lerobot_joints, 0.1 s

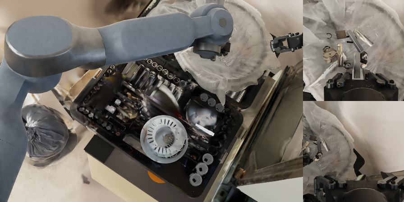R joints -102 -71 45 86 128 -28 3, 674 -265 231, 54 -8 -84, 43 -83 36, 103. L joints 159 85 -116 -55 -150 21 -52, 674 -116 47, 37 -26 -89, 8 -95 31, 25. Camera 143 51 870, 36 -4 -93, 29 -95 15
{"right_j1.pos": -101.8, "right_j2.pos": -70.8, "right_j3.pos": 45.3, "right_j4.pos": 86.5, "right_j5.pos": 127.8, "right_j6.pos": -27.9, "right_j7.pos": 3.0, "right_grip.pos": 100, "left_j1.pos": 158.6, "left_j2.pos": 85.0, "left_j3.pos": -116.0, "left_j4.pos": -55.4, "left_j5.pos": -149.8, "left_j6.pos": 21.4, "left_j7.pos": -51.9, "left_grip.pos": 25}

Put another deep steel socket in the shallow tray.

{"right_j1.pos": -101.8, "right_j2.pos": -70.8, "right_j3.pos": 45.3, "right_j4.pos": 86.5, "right_j5.pos": 127.8, "right_j6.pos": -27.9, "right_j7.pos": 3.0, "right_grip.pos": 100, "left_j1.pos": 158.9, "left_j2.pos": 85.7, "left_j3.pos": -115.6, "left_j4.pos": -54.4, "left_j5.pos": -149.4, "left_j6.pos": 21.5, "left_j7.pos": -51.6, "left_grip.pos": 3}
